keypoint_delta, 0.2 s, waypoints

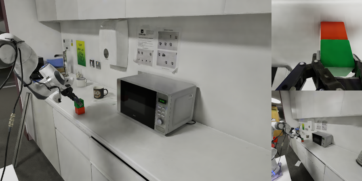R -385 495 1201, 43 82 39, -67 0 74, 51. Camera 571, 1 31 95, 100 -2 0

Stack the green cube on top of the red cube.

R500500500515500483485500517
